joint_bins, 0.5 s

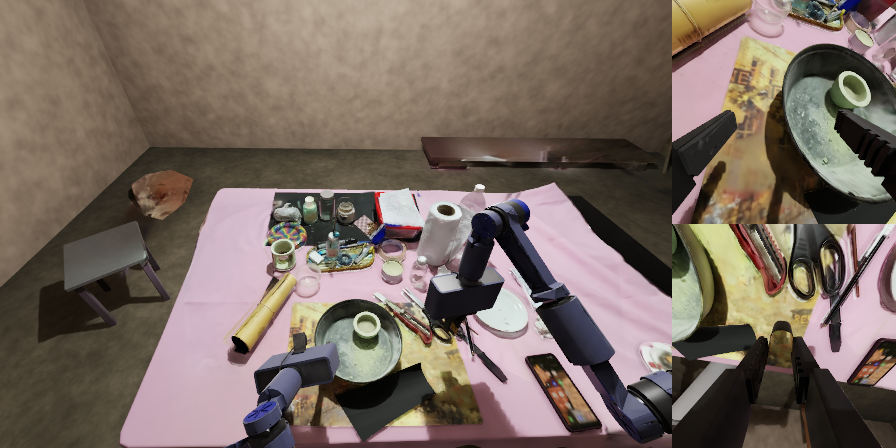R joints -43 74 65 -91 34 124 17, 483 -277 136, -13 0 -99, 22 -98 -2, 17. L joints 58 92 -21 -96 18 81 -81, 445 53 91, 67 -17 -72, 7 -96 28, 74. Base. Camera 130 -1 766, 75 -1 -66, 0 -100 0

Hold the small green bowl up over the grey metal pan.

139 160 132 156 111 129 213 37 111 141 169 188 174 82 132 255 128 128 129
